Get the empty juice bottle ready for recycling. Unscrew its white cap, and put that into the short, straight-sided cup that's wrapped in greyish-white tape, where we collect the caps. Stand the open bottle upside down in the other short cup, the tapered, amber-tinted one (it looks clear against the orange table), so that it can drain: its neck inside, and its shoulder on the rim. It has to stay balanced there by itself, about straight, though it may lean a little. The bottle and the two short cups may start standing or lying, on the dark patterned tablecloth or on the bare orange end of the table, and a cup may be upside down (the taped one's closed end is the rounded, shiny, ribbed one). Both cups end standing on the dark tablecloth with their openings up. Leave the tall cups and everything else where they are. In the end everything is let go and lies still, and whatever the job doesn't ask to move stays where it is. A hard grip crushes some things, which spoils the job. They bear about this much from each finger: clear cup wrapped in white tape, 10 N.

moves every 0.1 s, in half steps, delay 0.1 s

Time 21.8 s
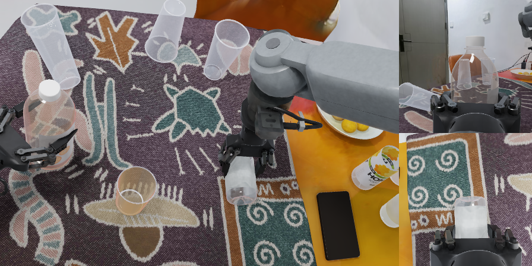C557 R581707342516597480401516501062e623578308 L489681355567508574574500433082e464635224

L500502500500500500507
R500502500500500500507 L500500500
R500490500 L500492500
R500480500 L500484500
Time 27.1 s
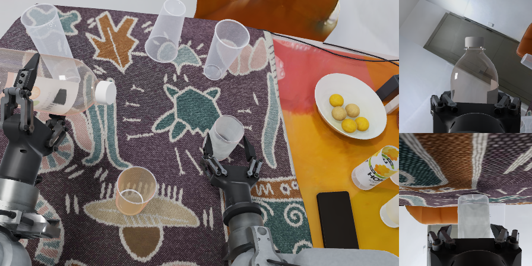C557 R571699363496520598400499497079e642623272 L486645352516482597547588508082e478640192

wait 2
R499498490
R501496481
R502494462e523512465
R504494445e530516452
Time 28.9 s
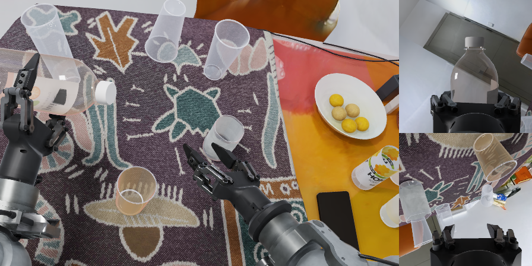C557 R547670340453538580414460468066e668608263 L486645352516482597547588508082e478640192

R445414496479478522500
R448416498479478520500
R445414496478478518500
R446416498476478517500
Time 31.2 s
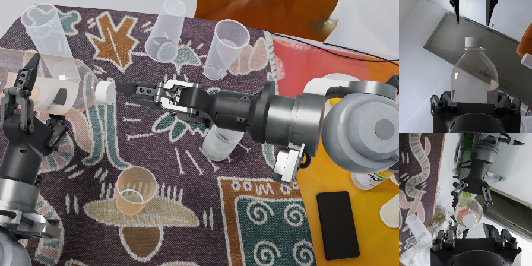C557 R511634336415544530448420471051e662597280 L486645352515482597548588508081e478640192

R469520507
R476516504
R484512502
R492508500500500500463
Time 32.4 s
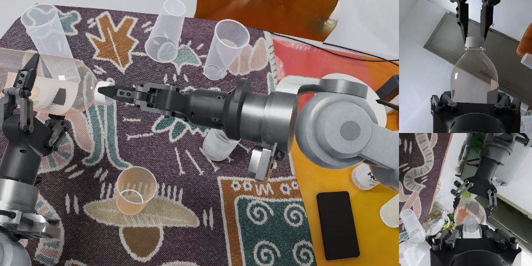C557 R505638338415544530447431450031e656598285 L486645352515482597547588508081e476639192

R501500498592454466490e501432535
R502500499594452466490
R502500501592454466490
R502500501592454466490
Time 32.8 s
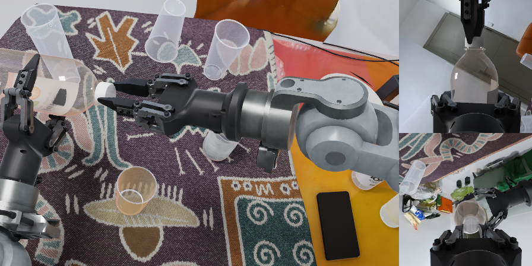C557 R505638338415543531464495407031e656586291 L486645352516483597547588508081e476639192

R501498502592454466490e488428532 Le490496501
R501500504592454466490e484424531 Le490496501
R501500504594454466490 L504496501
R502500506594454466490 L508494500
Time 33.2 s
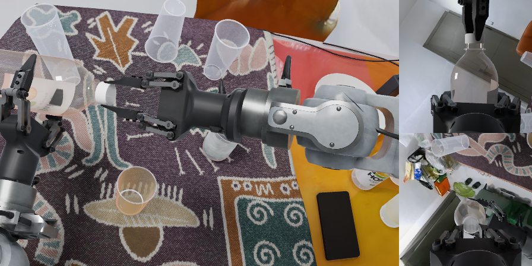C557 R505638338415542531502562422031e654572296 L485646352515483597547588508081e475639192

R500498506594454466490e417326552 L508494500
R507496504555474481490e422336542 L506494500
R517492502527486486490e449380520 L510494499
R521488501507496494490 L508496500
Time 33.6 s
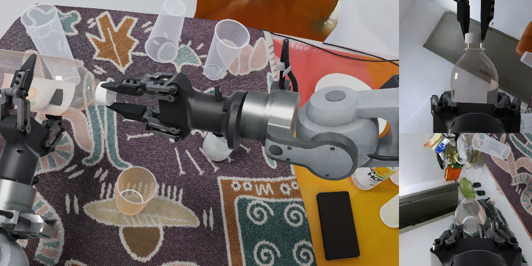C557 R506637338414541531529588463031e645552302 L486645352515483597547588508081e475639192

R518488499
R518488497e491458496 L494502502
R516490500e479448499 L494504502
R512492497 L496502501
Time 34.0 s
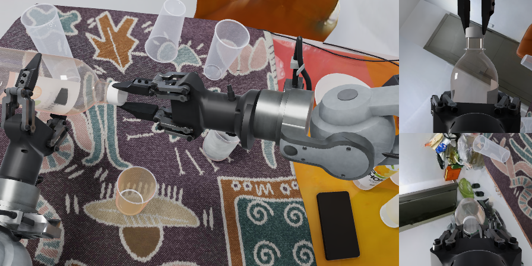C557 R509635338414542531530588464031e644544302 L487645352516482597547588508081e475639192

R510494497 L496502501
R510492497e481462499
R512492499e473452499
R508496498
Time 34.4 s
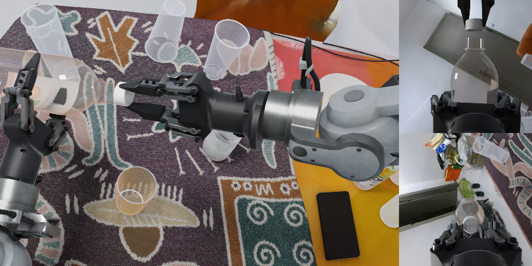C557 R511634337414542531530588464031e641537302 L486645352516482597547588508081e475639192

hold
Re488488501
Re488490501
hold
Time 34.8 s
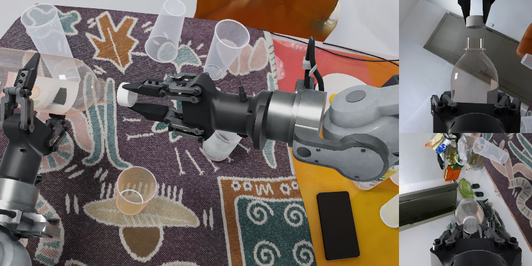C557 R512634337415542531530588464031e638533302 L486645352516482597547588508081e475639192

hold
hold
R505502503499504498490 L503502497499500504490
R510506506497508497490 L507502496501500510490
R519516507494512491490e475470499 L519502493503502520490
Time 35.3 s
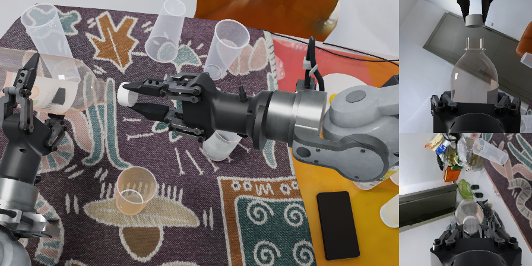C557 R513634337415543532531588463031e638532302 L486645352516483597545589508081e474639192

R526520512492516488490e470462498 L526506489503504526490
R530524512493516483490 L529510486505506532490
R535528513489520482490 L533508483508506535490
R538530517489524482490 L533512485508506535490
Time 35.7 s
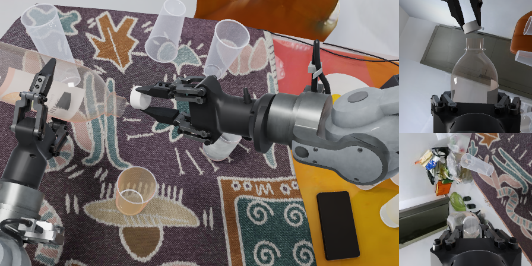C557 R519639340424553539533582453031e634528301 L491645350522483596526596511081e471638191

R533526516489522484490 L533512485506506536490
R533528516488522487490 L533510485508506535490
R536528519486524487490 L533506485509508535490
R538530519484524488490 L535510484509508535490
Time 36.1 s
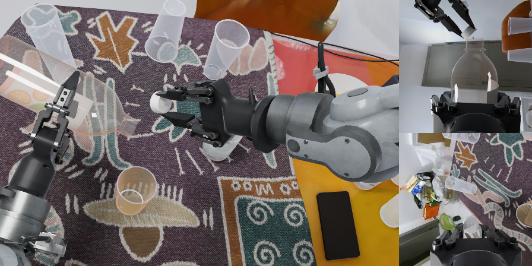C557 R527646343439565545533573440031e633526301 L497647347530484594501599516081e467636191

R539530520484524488490 L531508485511506534490
R539532522484524488490 L534508487511506534490
R539534520483522490490 L532508487511506534490
R539534522481524491490 L532506487513506534490
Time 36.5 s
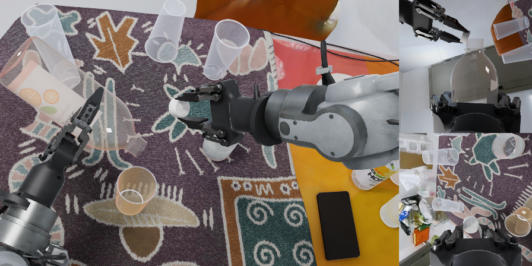C557 R536653346453575546527562426031e633527301 L503649344538486591476594525081e463634192

R542534524483526490490 L533508485513508534490
R539530522483524492490 L533508485515508533490
R538532519481524493490 L532506487515506533490
R539532522481524493490e483504507 L534508487515506533490
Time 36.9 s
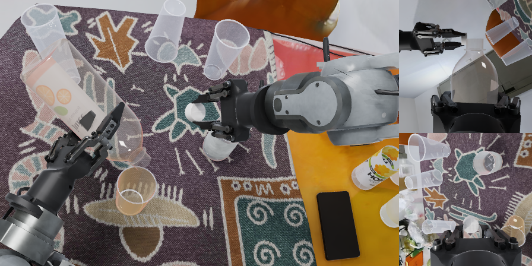C557 R545659350466584542517549415031e632528302 L509651342546486588455582536081e460633193

R537532521481524493490e477502508 L532508487517508533490
R539532522481524493490 L531508485517508533490
R541532522481524493490 L531508485517508533490
R541532522481526493490 L533508485519508532490
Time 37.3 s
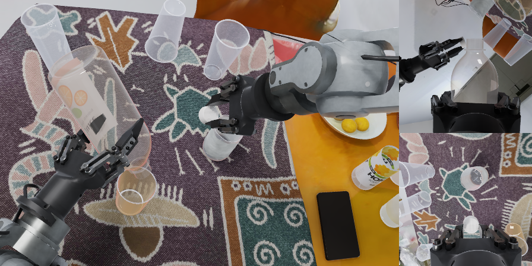C557 R553666353477591534503536407031e629530304 L515652339553488584439563548081e457632195

R537532521481526493490e468506511 L532506487519508532490
R532530518481524493490e459504511 L532508487519508530490
R534528520483522490490 L530506488521506530490
R534528520481524491490 L531510485521506530490
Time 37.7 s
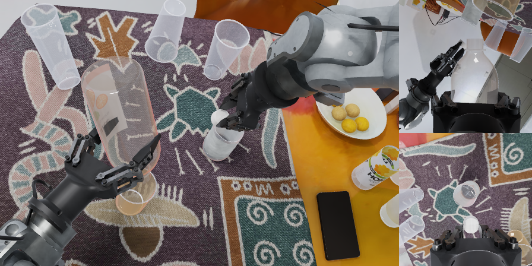C557 R560671355486596523487522403031e624532305 L521653337560489579430540559080e456631197

R534528518481524493490 L531508485521508530490
R521518515491514496490e469506507 L519504493512506515490
R520518511490514494490e464502506 L515504494510504514490
R522516511490514492490 L520508490513504517490
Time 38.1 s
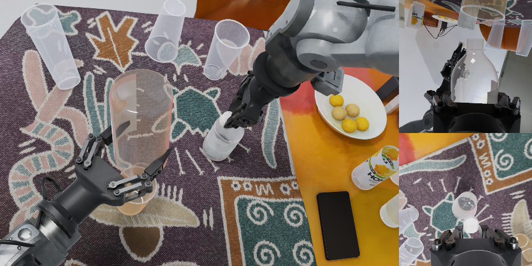C557 R565676357492599513474511404031e619535307 L526654335565490575427520566080e455631199

R519514518492514494490 L520506490512504515490e516510500
R519516507490512494490 L515508494509504512490e520512499
R515514508493510496490e470508504 L509508495508502508490
R512512507495508495490e468504503 L505510496506502507490
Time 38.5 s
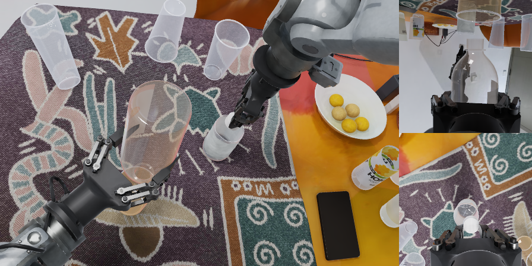C557 R569678359497600507466505406031e615537308 L529656333568491572428506569080e457632199

R512510507496506495490 L508510498504502505490
R510508506497506497490 L508506498
R511510503497506497490 L508508498502500501490
R512510505495506495490 L508510498503500503490
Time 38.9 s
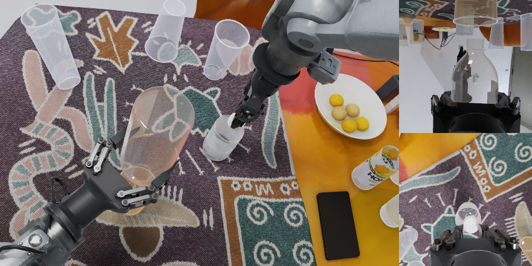C557 R570679360499600504461503408031e611538309 L529657333569491572428502570080e457632200

R507508502497504497490e476504502 L506510498
R504504505e481498499 L504502499
R503500503 L504500499
R501498504 L506500498
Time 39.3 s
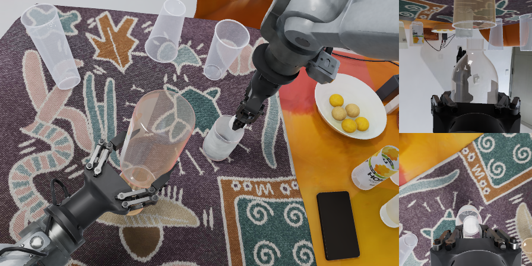C557 R572681360501600502459502409031e609539309 L529659333569491572428500569080e458633200

R501498504 L506500498
R501498504 L506500498
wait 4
R499506502 L499506498
R499512504 L498514499
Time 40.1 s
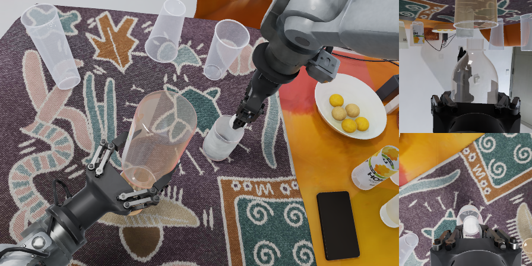C557 R572681360501600502459502409031e608539309 L530659333569491572428500570080e458633200

R499526502 L498532499500498500490
R498536501496500499490 L496540499
R499542498 L498546499
R502542499 L496546501
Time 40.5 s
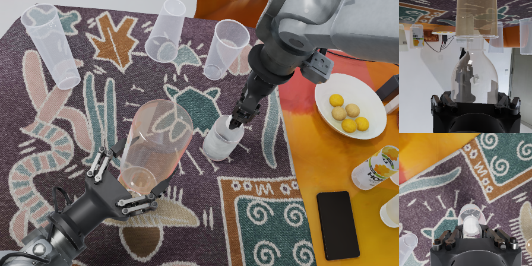C557 R571685362501600502459502409031e607543310 L530664332569490572428500569080e460634201

R503540495 L498544501
R500538494 L498544501e526514505
R501530496 L498534501e524512504
R501522496 L493524504
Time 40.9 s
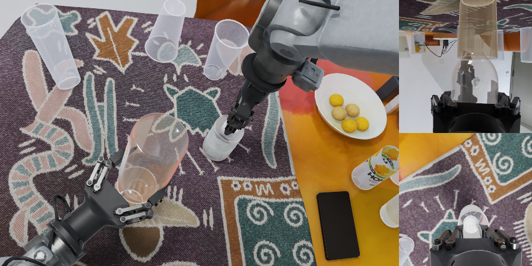C557 R571691362501600501459501409031e605548311 L530672332569491572428500569080e464636203

R503512497500500500514 L491512505498498501514
R503508495500500500506 L495504504500498500509
R502504493 L497500503500498500507
R500504494 L496502501
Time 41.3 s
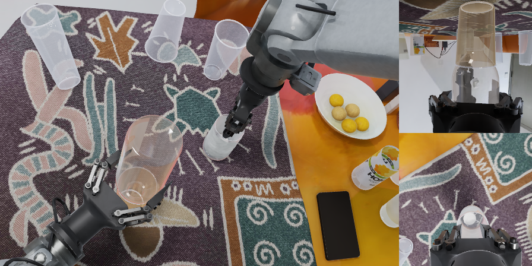C557 R571693362501600502459502409038e605550311 L530674332569491572427501569087e466637203

R501504496 L496500501
R499502496 L496502499
hold
R499494498 L492502494
R499488498 L489502489
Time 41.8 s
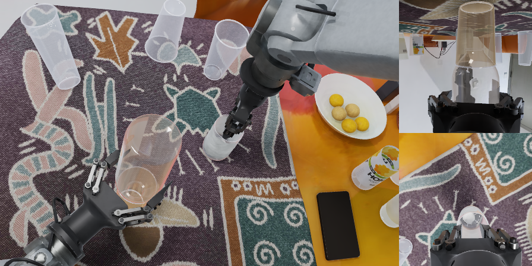C557 R571693362501600501459502409037e605549311 L530674332568491573427501569088e466637203

R500470500 L478504479
R501456502 L471504471
R499438502 L463506462
R499428502 L459506457e498492461
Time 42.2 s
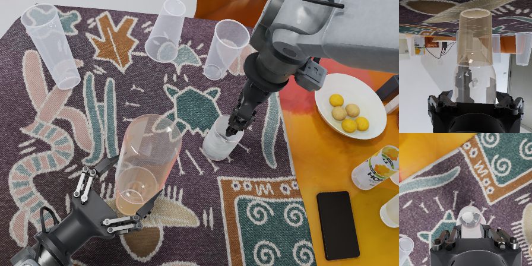C557 R571688361501600501459501409037e606545310 L525675327568491573427501568088e464636200

R497450505 L474504472e512500470
R500456506 L476496480
R499456498 L479486477
R501454504e493460489 L475490476
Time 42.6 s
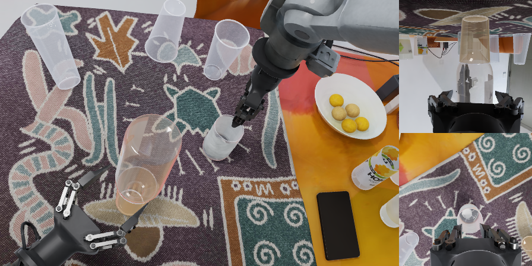C557 R571678361501600501459501409037e608538309 L519675321568491573427501568088e463634193

R501462504e489466491 L479480477e506494467
R503466503 L479468477e508494461
R501478502 L484472486
R501490502 L495480495
